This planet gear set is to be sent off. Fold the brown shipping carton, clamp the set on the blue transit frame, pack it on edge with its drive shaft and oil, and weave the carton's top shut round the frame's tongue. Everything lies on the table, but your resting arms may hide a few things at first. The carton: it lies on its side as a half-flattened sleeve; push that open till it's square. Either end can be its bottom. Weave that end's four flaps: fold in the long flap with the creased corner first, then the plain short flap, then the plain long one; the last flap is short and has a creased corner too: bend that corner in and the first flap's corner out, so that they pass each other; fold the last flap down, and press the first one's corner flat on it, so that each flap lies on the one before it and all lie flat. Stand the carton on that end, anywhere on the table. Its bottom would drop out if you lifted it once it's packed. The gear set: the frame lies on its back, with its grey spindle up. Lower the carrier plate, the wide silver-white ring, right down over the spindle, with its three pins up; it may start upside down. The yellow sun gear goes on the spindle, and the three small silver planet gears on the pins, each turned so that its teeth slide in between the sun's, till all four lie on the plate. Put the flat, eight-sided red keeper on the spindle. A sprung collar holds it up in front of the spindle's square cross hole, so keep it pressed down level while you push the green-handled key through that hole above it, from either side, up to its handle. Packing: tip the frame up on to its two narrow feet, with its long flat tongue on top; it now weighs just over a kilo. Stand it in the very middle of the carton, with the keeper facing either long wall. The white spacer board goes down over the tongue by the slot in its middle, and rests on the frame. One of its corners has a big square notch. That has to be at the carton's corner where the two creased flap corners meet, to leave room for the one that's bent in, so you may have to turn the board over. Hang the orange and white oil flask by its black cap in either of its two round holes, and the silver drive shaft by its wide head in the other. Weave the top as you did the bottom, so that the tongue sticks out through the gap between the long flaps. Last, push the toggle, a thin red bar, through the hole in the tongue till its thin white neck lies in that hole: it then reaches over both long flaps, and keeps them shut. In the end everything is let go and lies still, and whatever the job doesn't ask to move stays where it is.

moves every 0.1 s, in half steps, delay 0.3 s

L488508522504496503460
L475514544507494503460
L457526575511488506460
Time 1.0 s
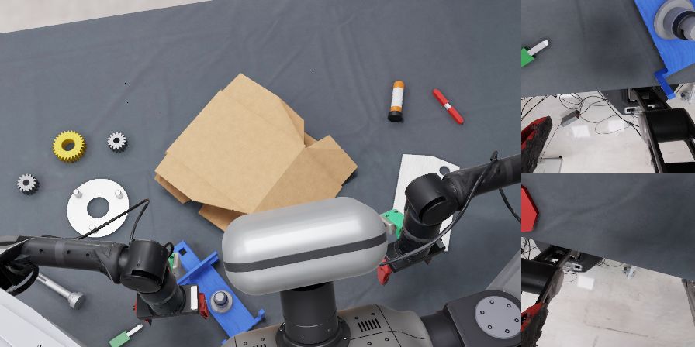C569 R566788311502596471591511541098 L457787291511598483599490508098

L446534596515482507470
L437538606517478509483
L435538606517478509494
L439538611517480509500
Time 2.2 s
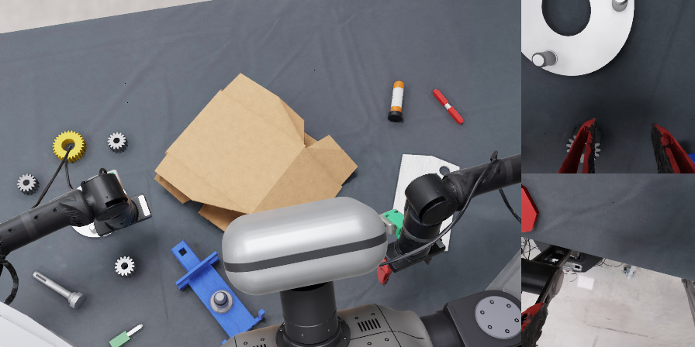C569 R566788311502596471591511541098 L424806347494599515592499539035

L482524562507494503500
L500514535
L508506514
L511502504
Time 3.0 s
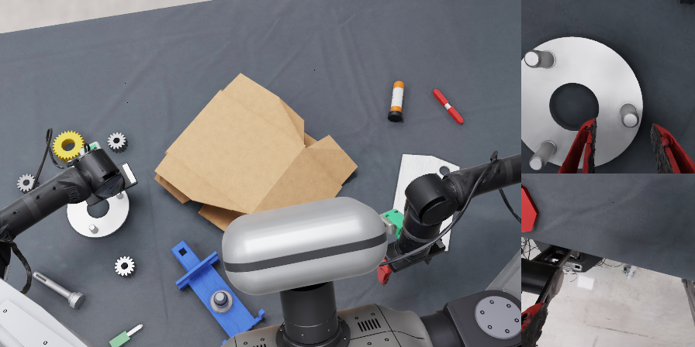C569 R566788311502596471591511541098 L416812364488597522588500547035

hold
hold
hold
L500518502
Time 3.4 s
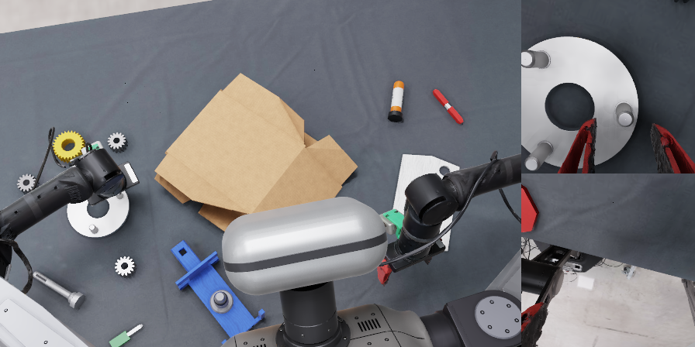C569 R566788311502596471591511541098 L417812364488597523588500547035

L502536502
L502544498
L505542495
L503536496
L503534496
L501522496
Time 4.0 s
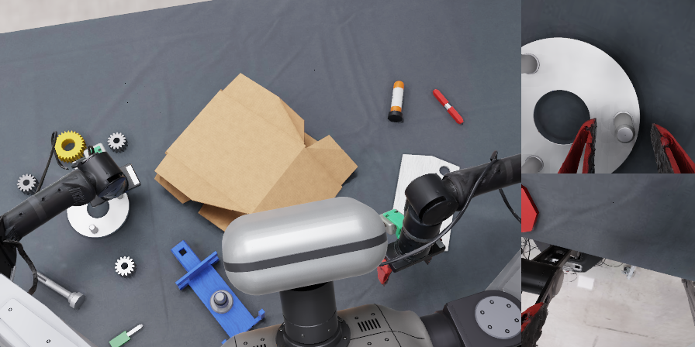C569 R566788311502596471591511541098 L416818365488596523589499547035

L503510496
L500502500500500500466
L500500500502500500466
L498500500500500500481
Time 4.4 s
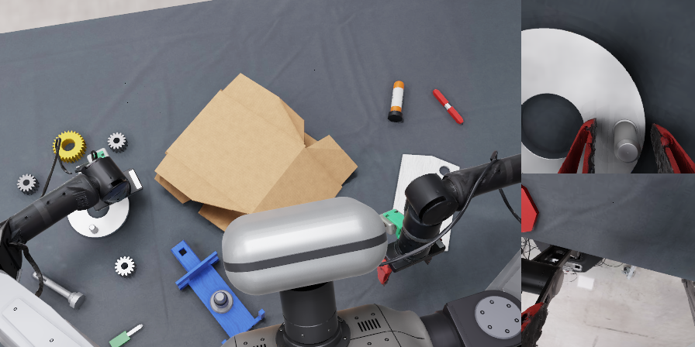C569 R566788311502596471591511541098 L417822365488597523589500546035

L498500500500500500487
L500500500500498500487
L498500500500498500487
hold
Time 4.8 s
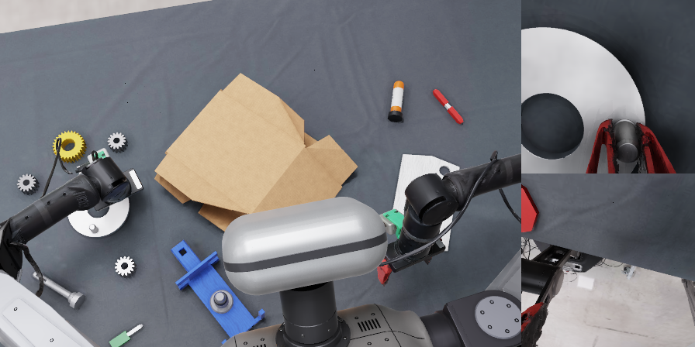C569 R566788311502596471591511541098 L417822365488597523589499546014

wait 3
L498476498
L496452497
L501442494500510500490
L493436503506518503490
L504436489506534503490
L515438472504550503490
L526438456502562500490
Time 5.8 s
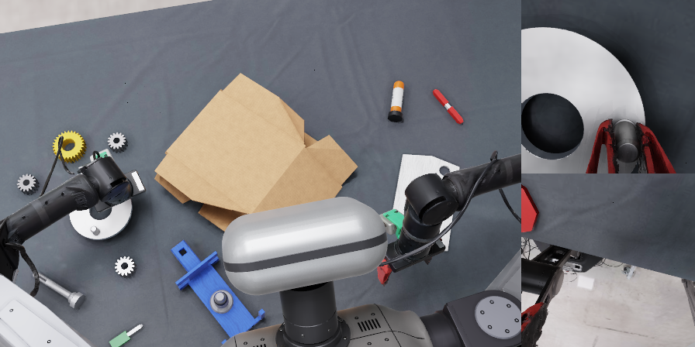C569 R566788311502596471591511541098 L420816362492597523591498540014

L528436448504568501490
L528442446504566501490
L528448448504562501490
L530456449504560501490
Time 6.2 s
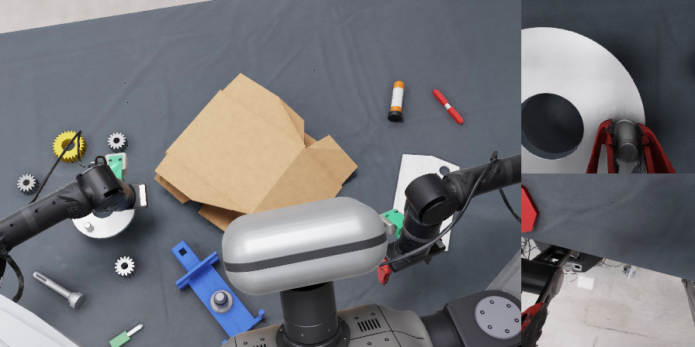C569 R566788311502596471591511541098 L427807352502597524600499496014

L532460449504560499490
L534466447504558499490
L537470446504558501490
L537478442502558500490
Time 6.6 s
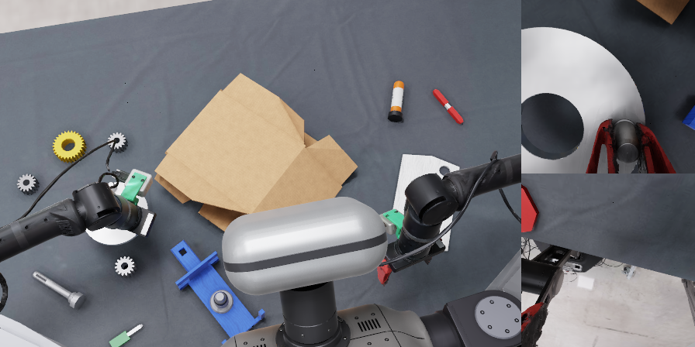C569 R566788311502596471591511541098 L433800342512597521590498457014

L538484440500558500490
L539486442502558500490
L544490441502560500490
L549494436500564498490
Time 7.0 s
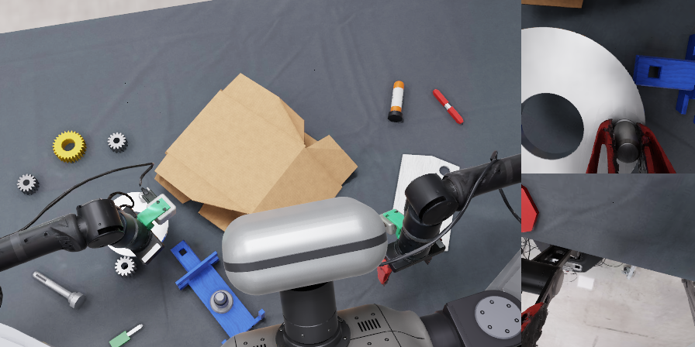C569 R566788311502596471591511541098 L442797330521597514564498423014

L551496432500568498490
L554498431500570498490
L554502431498572500490
L551506436498568500490
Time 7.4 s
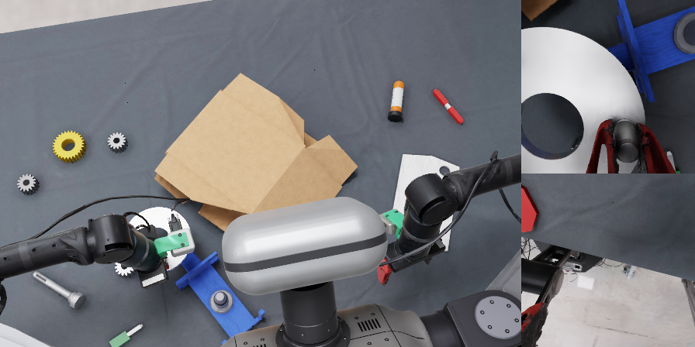C569 R566788311502596471591511541098 L450795316525597503519499402014

L549506442500564498490
L549508444499564496490
L547510446499566496490
L539510456500554498490
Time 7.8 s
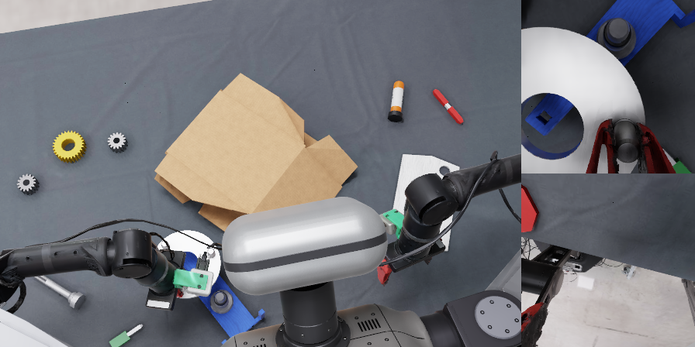C569 R566788311502596471591511541098 L458797303523597491472498404014

L533508465500542498490
L524504480500526498490
L516502491500514498490
L509500496500510498490
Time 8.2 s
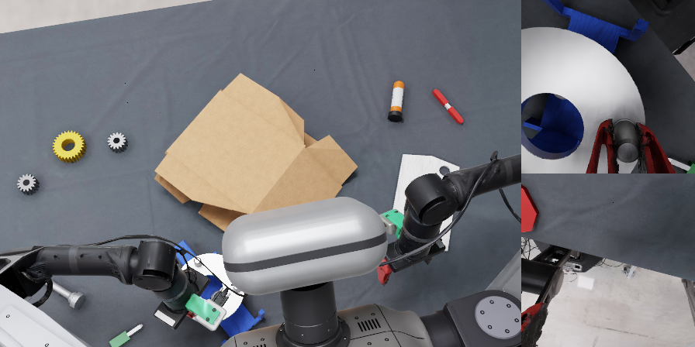C569 R566788311502596471591511541098 L464799295519597483439498421014

L507498497500508498490
L504498499
hold
hold
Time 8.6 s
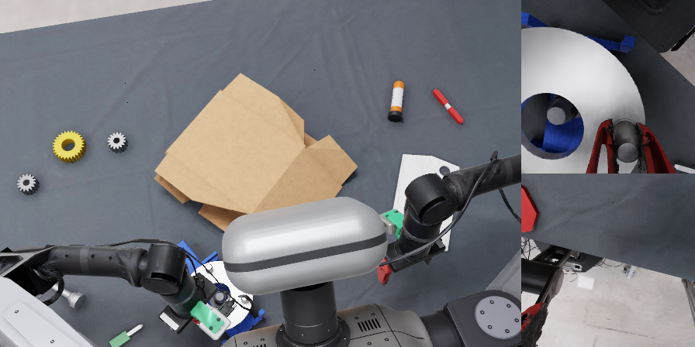C569 R566788311502596471591511541098 L466799294518596481434498425014

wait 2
L501516504500500502490
L501534506498500502490
L501552504
L501560494
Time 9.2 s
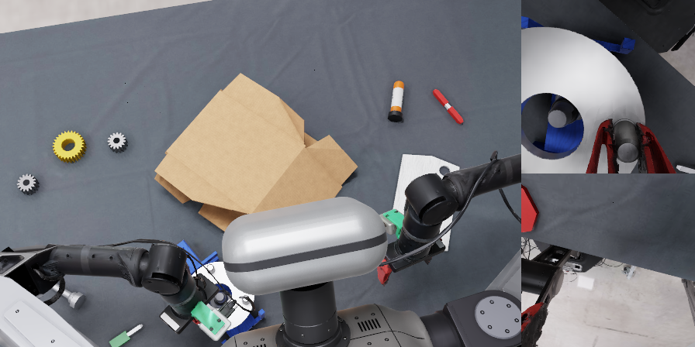C569 R566788311502596471591511541098 L466800294518597481433498426014

L502558490
L502554488
L504540491
L504526491
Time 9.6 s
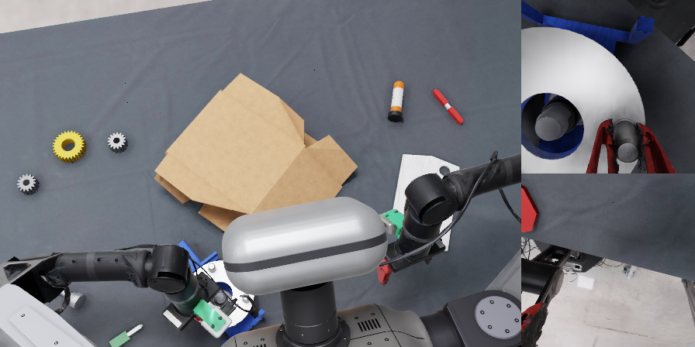C569 R566788311502596471591511541098 L466810295517597481433497426014

L505518493
L505516497
L502510498
L502504498
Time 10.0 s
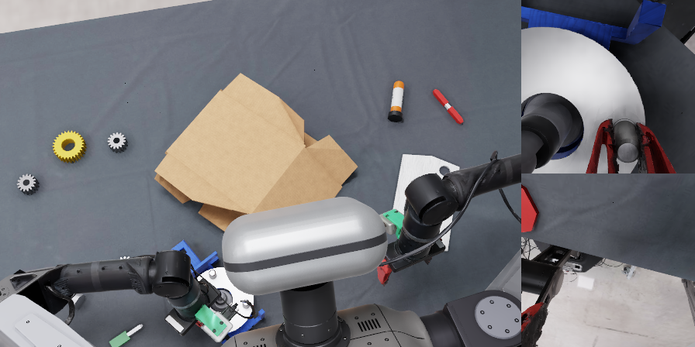C569 R566788311502596471591511541098 L466816294517596480433496426014

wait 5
L502502500500498498516
L502502500500498498516
L498502500500500500512
L494502499
